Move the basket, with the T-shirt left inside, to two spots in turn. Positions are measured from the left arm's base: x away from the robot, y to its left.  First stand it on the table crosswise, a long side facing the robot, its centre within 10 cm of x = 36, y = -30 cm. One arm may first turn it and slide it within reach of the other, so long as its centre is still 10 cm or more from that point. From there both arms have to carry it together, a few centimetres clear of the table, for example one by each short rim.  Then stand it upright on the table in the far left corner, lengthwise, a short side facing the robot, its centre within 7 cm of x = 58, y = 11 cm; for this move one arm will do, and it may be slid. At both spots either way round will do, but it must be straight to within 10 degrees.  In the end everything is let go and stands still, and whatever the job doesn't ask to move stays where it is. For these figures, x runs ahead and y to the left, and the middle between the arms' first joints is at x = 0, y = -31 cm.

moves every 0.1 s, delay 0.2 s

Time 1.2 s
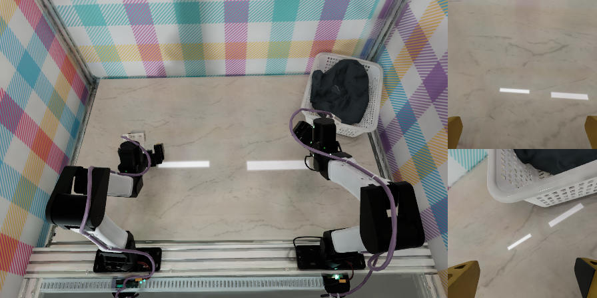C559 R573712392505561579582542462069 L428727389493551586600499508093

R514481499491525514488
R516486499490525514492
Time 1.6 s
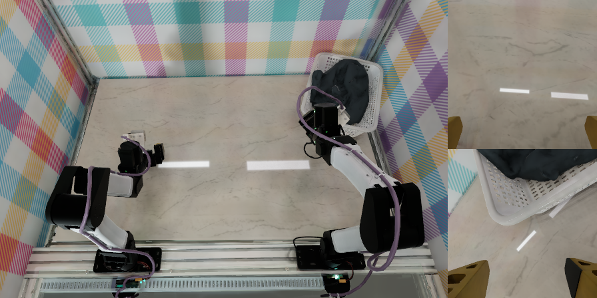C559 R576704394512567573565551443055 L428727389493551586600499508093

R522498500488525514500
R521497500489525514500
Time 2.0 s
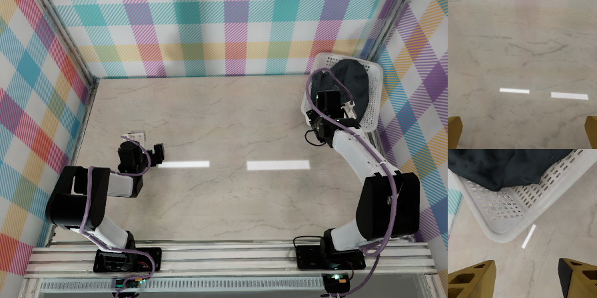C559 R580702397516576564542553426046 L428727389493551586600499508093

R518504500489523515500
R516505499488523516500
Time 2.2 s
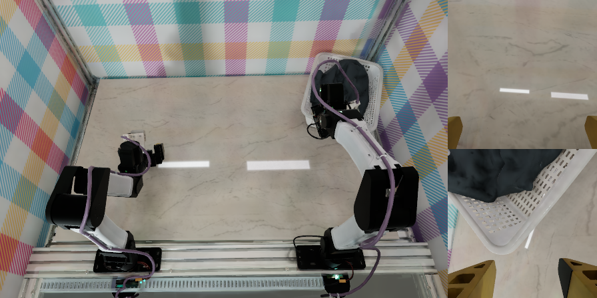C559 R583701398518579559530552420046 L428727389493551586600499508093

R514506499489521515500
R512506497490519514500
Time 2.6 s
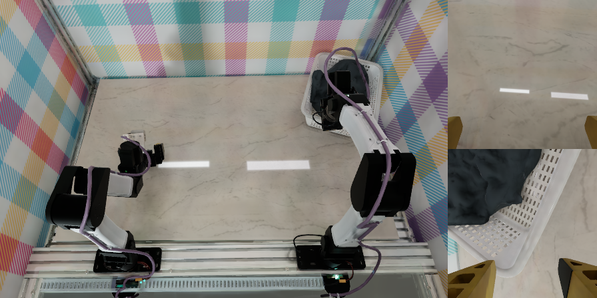C559 R589702401518586548505548412046 L428727389493551586600499508093

R506505496491515511500
R506505497491515512500
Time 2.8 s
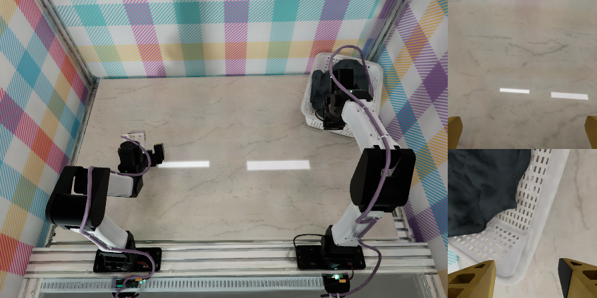C559 R590703401517588544495545411046 L428727389493551586600499508093

R505505496491515512500
R504505494490516512500
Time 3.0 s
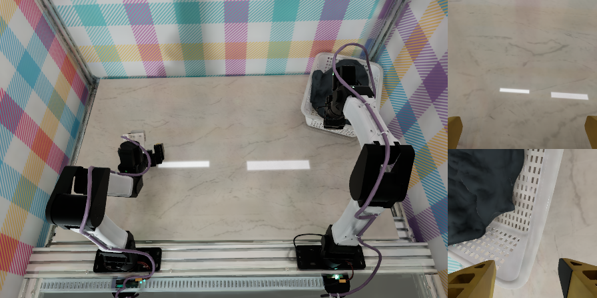C559 R591703402515590541487543411046 L428727389493551586600499508093

R502504492492512509500
R500503491493508506500
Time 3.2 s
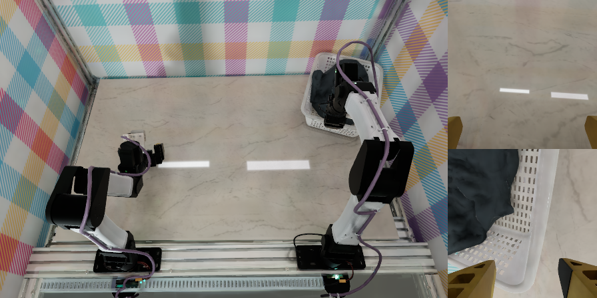C559 R592704403513592538478540411046 L428727389493551586600499508093

R500502490494504503500
R500501492495503502500
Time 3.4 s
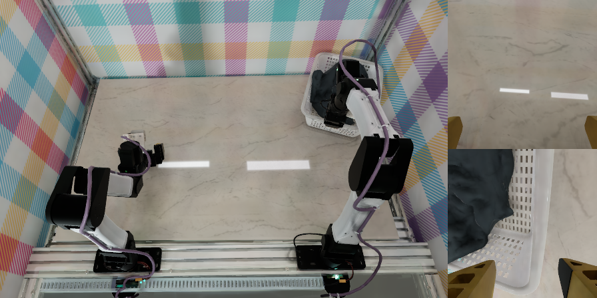C559 R593704403511593536472537412046 L428727389493551586600499508093

R501501494496502502500
R501501495496501501500
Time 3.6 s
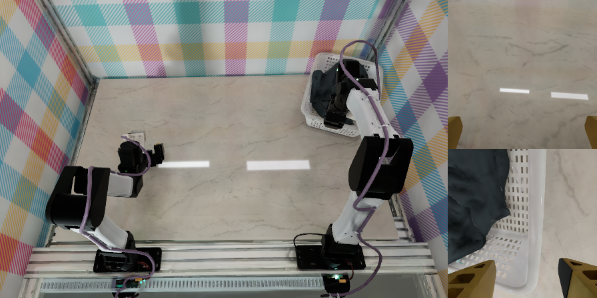C559 R592704403511593535470536412046 L428727389493551586600499508093

R501501496497501501500
R501501497
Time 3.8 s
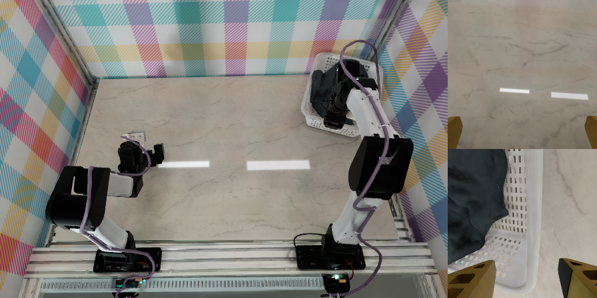C559 R592704402511594534469535412046 L428727389493551586600499508093

R500501497
hold
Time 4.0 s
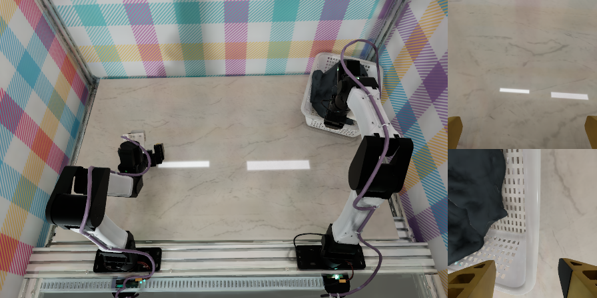C559 R593704402510594532469534411046 L428727389493551586600499508093

hold
hold
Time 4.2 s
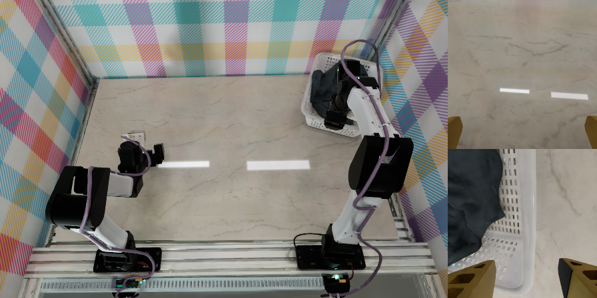C559 R593704401510594531468533411046 L428727389493551586600499508093

hold
R502513505
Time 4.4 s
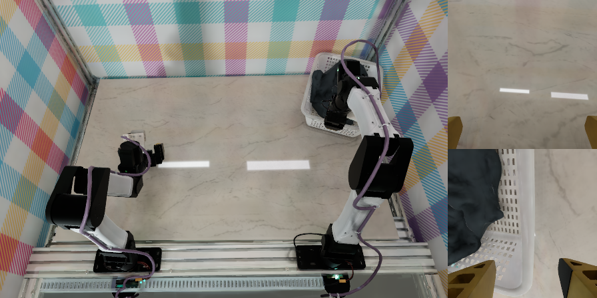C559 R593704401510595531468532411046 L428727389493551586600499508093

R505525509
R506536511
R505541512
R504538512
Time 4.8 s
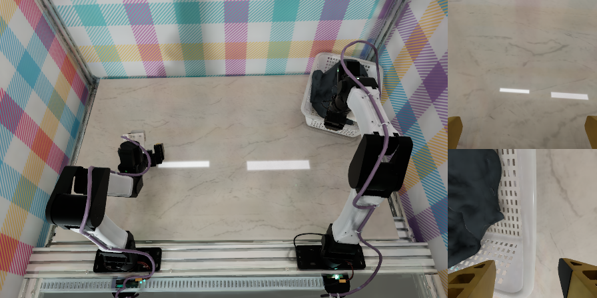C559 R593707402510595530468532411046 L428727389493551586600499508093

R503532513
R503526511503498499500
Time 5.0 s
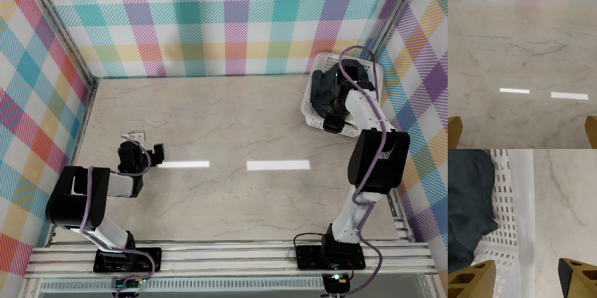C559 R594713403510595528467530411046 L428727389493551586600499508093

R503524510503498499500
R502518506
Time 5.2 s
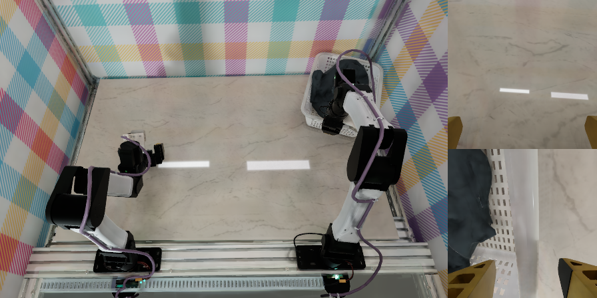C559 R595717405510595529467530411046 L428727389493551586600499508093

R501514504
R500510502501498499492
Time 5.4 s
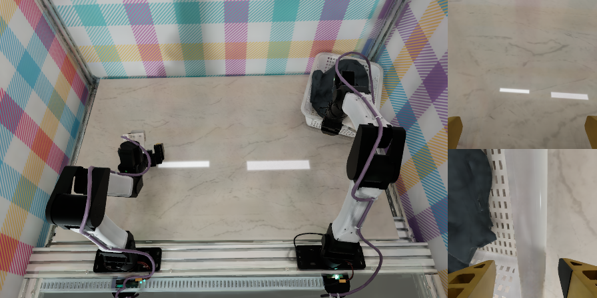C559 R595720406510595530466531411046 L428727389493551586600499508093

R500508500500498499492
R500508499500498499460
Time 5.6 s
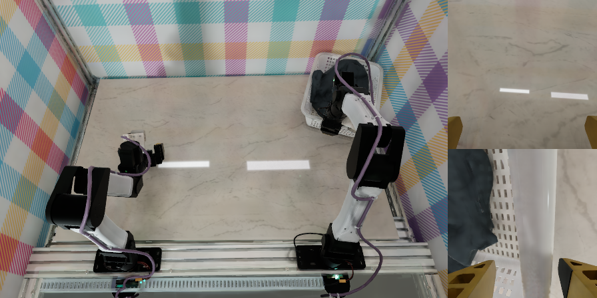C559 R595721407510595531466532411045 L428727389493551586600499508093

R500507498499498499461
R499506498499498499482
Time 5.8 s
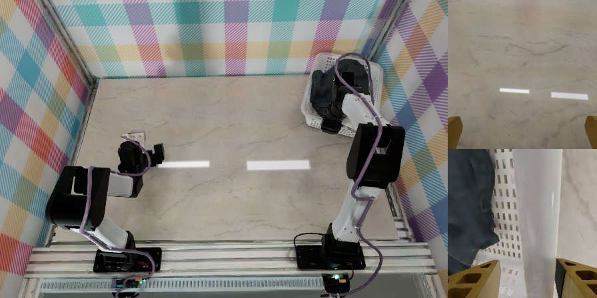C559 R595721407510595531466533412028 L428727389493551586600499508093

R500504498500500500489
R499502497500496500489
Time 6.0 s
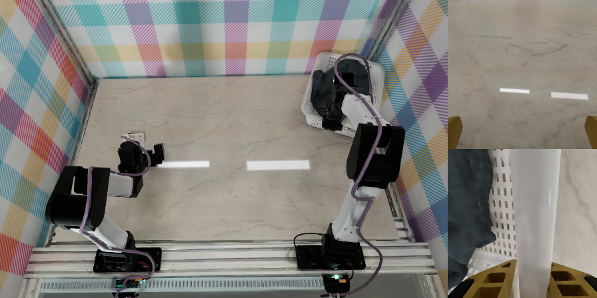C559 R595721407510595531468532411012 L428727389493551586600499508093

R498500495500493500489
R495500492500485500490 L501494500497501499500
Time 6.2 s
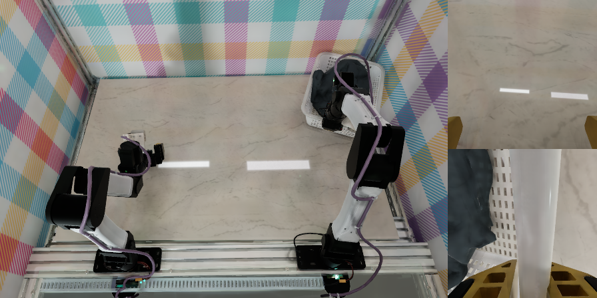C559 R595721407510595531468532411012 L428727389493551586600499508093

R493498489500477499490 L503488500495501498500
R491498486499471499490 L506479500493502497500
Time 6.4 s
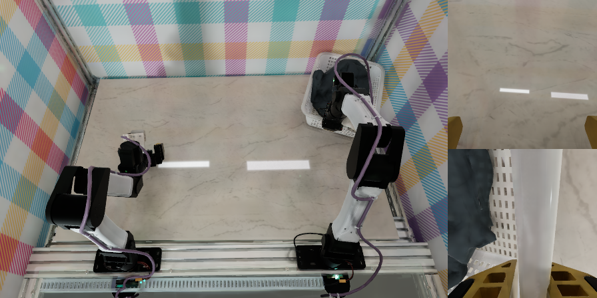C559 R595721407510594531469533411012 L428727389493552585600499508093

R487499485499467499490 L508468503493502496500
R484498484499466500490 L513467502491503495500
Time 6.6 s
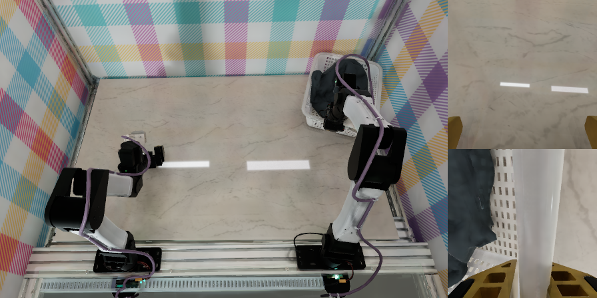C559 R596721406508594533476534409012 L428728388494556583600499508093

R481498483498465500490 L516473496487503495500
R480498481498464500490 L522478491484504494500
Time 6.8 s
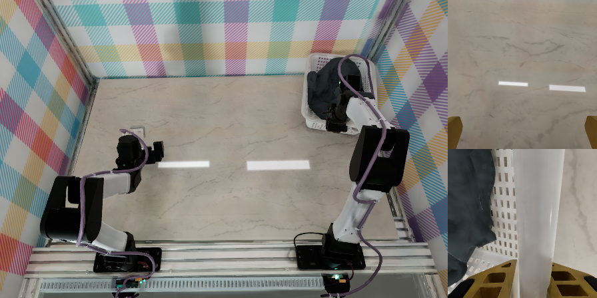C559 R596721405504594534487535407012 L429722389495557582600498507093

R480498480498464500490 L524479487482504494500
R480498477497464500490 L528478485481504494488
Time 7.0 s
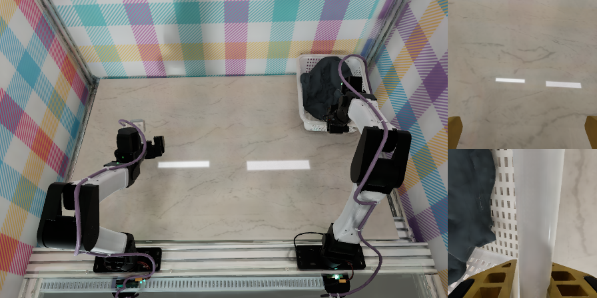C559 R595721405500594535499535406012 L431717390498561579600496505093

R480498476497464500490 L531477484481503494488
R480498474497464500490 L534478481481503493486
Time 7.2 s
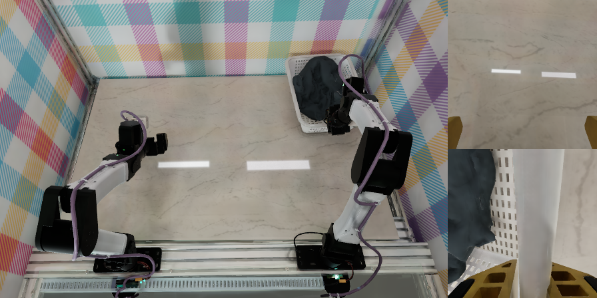C559 R594721404495593535512536407012 L435714389502567574600494503091

R480498472496464500490 L536480479480503493491
R481498471496464500490 L537484478479502493487
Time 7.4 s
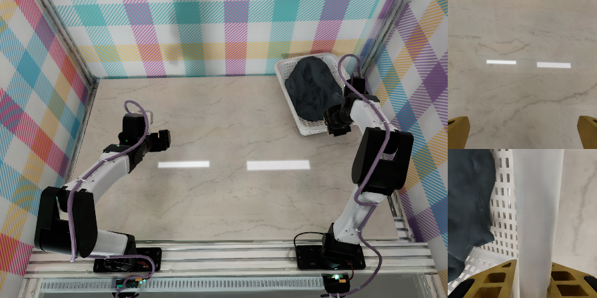C559 R593721403491593535525536410012 L441710389506572569600492501080

R481498470496465499490 L539489478477502494491
R484498473496473499490 L526498480481501496500
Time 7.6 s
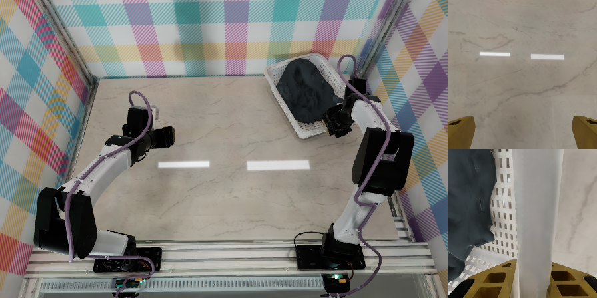C559 R591721402486593533538536415012 L447705387510576564599488499072

R485498473495473499490 L526500479481501496491
R485498472495471499490 L529499478481501496491
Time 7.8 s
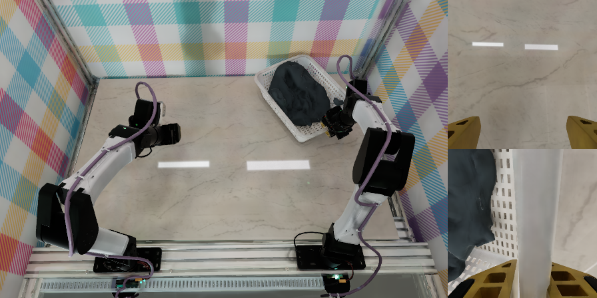C559 R590721400482593532549536421012 L454702386514581557599485497065

R487498474495476499490 L526496485485501497500
R487498473495474499490 L530496485485501496492
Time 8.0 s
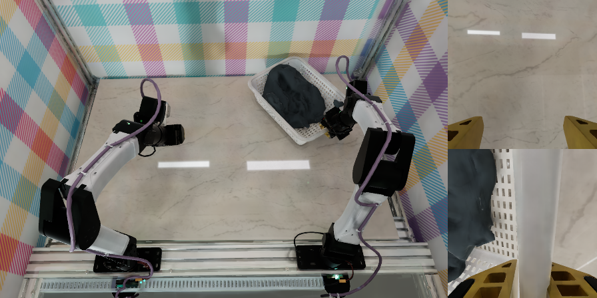C559 R589721399479593530556537426012 L458703383516585550599483498059

R487498473495472499490 L531497483483501496492
R487498472495468499490 L539498483481502495493
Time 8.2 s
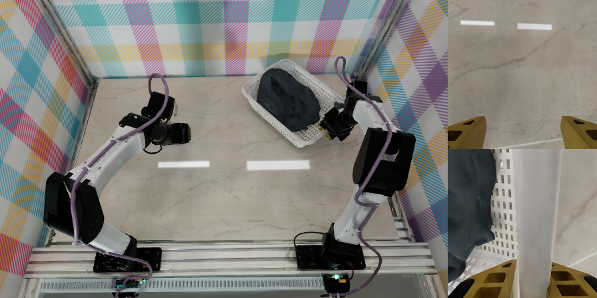C559 R588721398476593528563537432012 L463702382518587545598481497055

R487498472495466499490 L541499482480503494500
R487497473496465499490 L537503481479502495500
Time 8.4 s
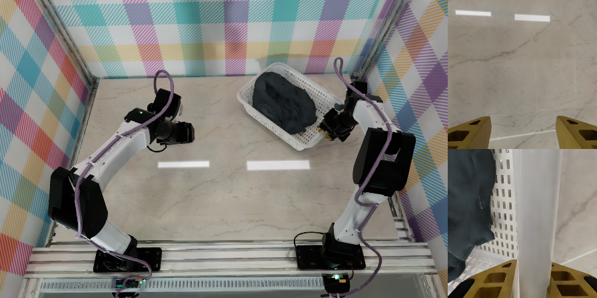C559 R586721396474593525570536438012 L468701381521590539598479497048

R486497476496465499490 L534505481479502495500
R488497480497473500490 L522504483484501497500
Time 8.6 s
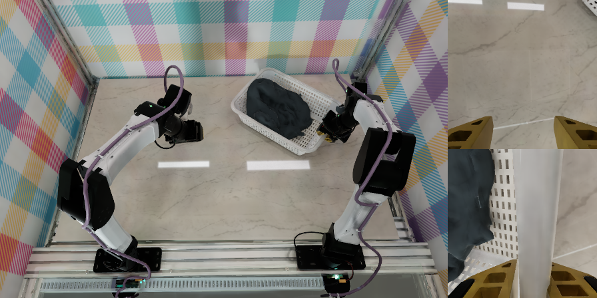C559 R585721393472594521578535448012 L476701380525592531597475496046

R488497481497474500490 L519504484485501497500
R488497481497474500490 L518503485486501498500
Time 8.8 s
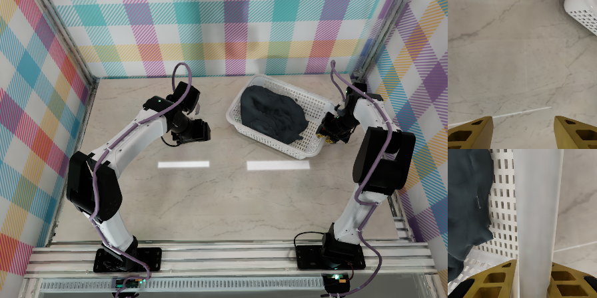C559 R585721392470594516584534459012 L481702379527593524596472497046

R488497483497476500490 L517502489488501498500
R488497483497476500490 L516504488488502498500
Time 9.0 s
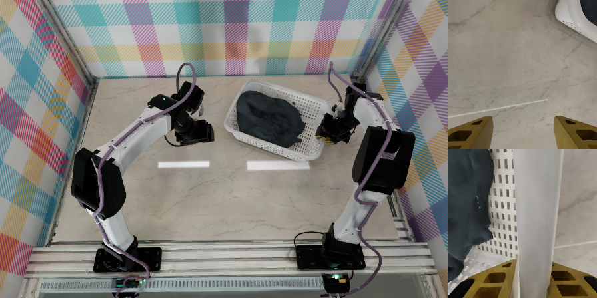C559 R584721390468594513588534466012 L484703378529594519596471498046

R488497484497477500490 L513505488488501499500
R488497484497478500490 L512504490489501499500
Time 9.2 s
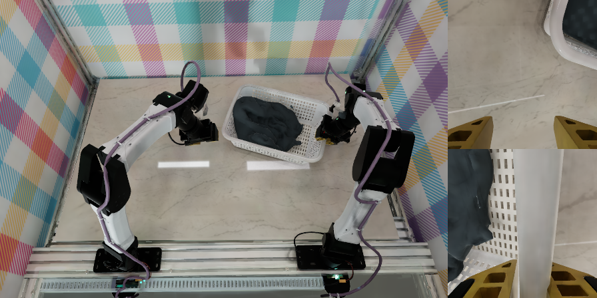C559 R583721389467594510590534474012 L487704378531594515595469498046

R489497485497480500490 L511503490490501499500
R490497485497481500490 L509503489491501499500
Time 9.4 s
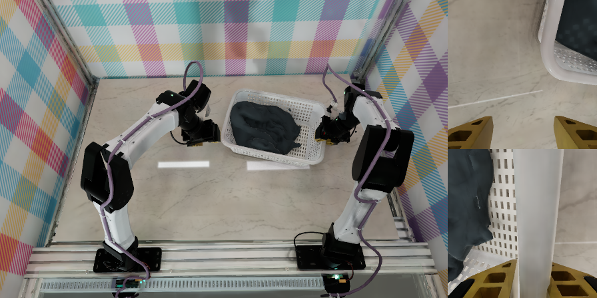C559 R583721388467594508592534481012 L489704377532594511595468499046

R490497486497483500490 L508502490491501499500
R490497486497483500490 L508503491491502499500
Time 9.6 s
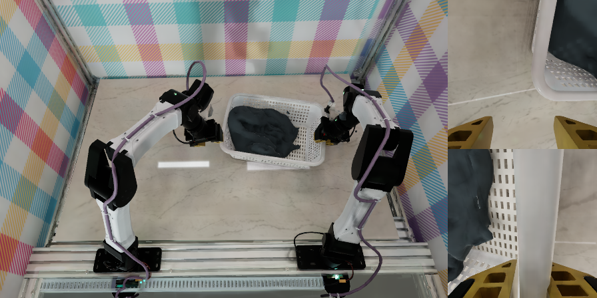C559 R582721387466594506593534487012 L491705377533594509594467499046

R491497487497484499490 L508503491491502499500
R492497488497487499490 L505503491492501500500
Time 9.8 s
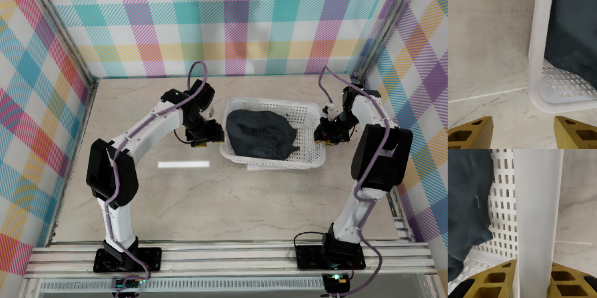C559 R581721387466594504594534492012 L492706377534594507594466500046

R493497489497490499490 L503501490493501500500
R494497490497492499490 L502499491494501501500
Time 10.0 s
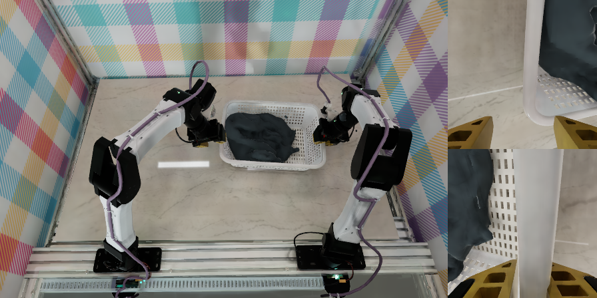C559 R581721386466594503594534496012 L493706377534594504594465500046

R495497491497492499490 L501499492495501501500
R495497491497492499490 L501499492495501501500
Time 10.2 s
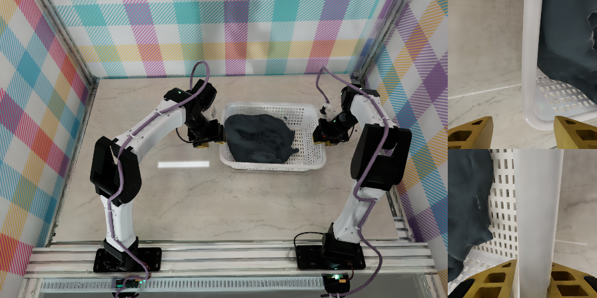C559 R581721386466594502594534498012 L493707377535594503594465500046

R495497491497494500490 L501500492495500501500
R497497492497496500490 L500501493496500501500
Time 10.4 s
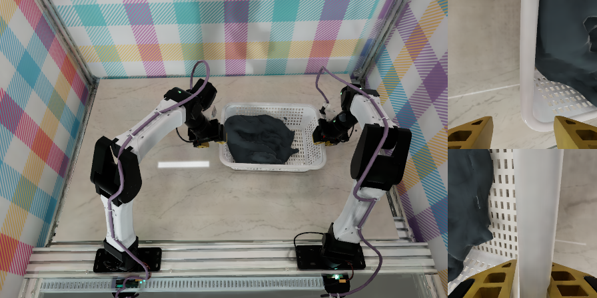C559 R580721386466594501594534500012 L494706377535594503594465500046

R498498494 L500501495
R499498495 L499501497
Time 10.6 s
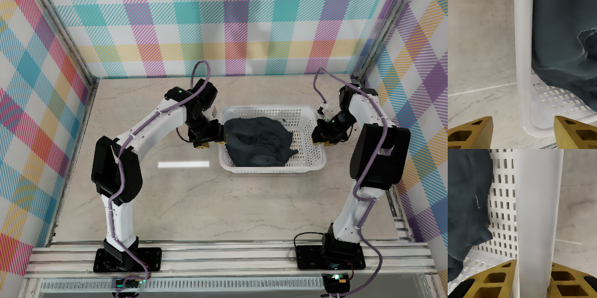C559 R580721385467594500594533504012 L494706376535594501594465500046

R499499496
R499500497
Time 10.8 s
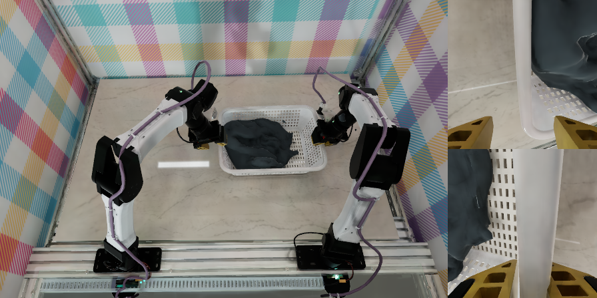C559 R580721384467594498594533505012 L494706375534594500594466501046

R499500498
R499500498
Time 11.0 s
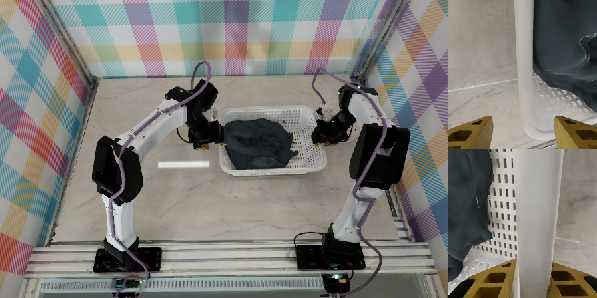C559 R580721384467594498594533505012 L494706375534594499594466501046

hold
hold
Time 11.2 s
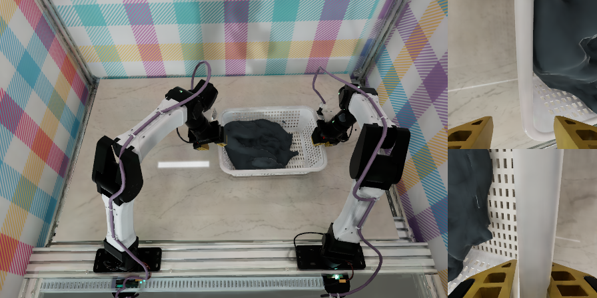C559 R580720384467594497594533505012 L494706374534594499594466501046

hold
hold
